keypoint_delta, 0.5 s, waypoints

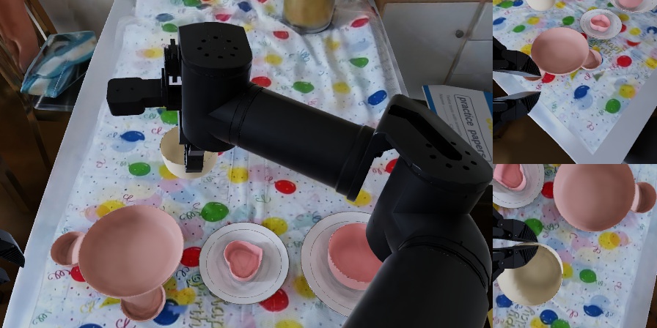R -91 595 491, -13 99 4, -15 -6 99, 4. L -324 554 278, 37 92 15, -69 38 -62, 23. Camera 699, 0 77 64, 100 0 0

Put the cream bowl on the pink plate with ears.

R427495350505500497495501485 L500500500497502498503498503
